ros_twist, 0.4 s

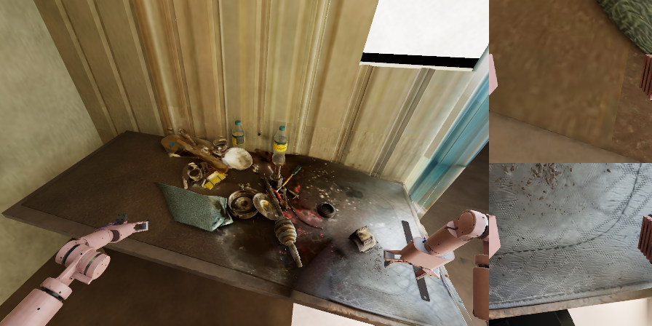R 393 -512 100, 16 -7 -98, -40 -92 0, 81. L 586 435 97, 76 -1 -65, 2 -100 4, 81. Base. Head 0 37. Camera 58 1 809, 79 0 -61, 0 -100 0

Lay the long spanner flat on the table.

right_twist: {linear: {x: 0.000, y: 0.000, z: 0.000}, angular: {x: 0.00, y: 0.00, z: 0.00}}
right_gripper: {position: 0.081}
left_twist: {linear: {x: 0.000, y: 0.000, z: 0.000}, angular: {x: 0.00, y: 0.00, z: 0.00}}
left_gripper: {position: 0.081}
cmd_vel: {linear: {x: 0.050, y: 0.010}, angular: {z: 0.060}}
head: {pan: 0.00, tilt: 0.00}
